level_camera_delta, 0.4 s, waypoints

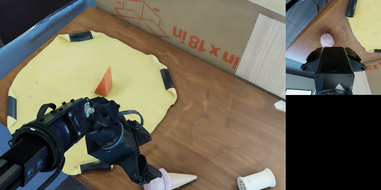R 5 474 233, 48 87 9, -23 3 97, 55. Camera 549, 0 81 59, 100 0 0

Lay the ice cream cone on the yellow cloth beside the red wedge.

R515510479501497500501
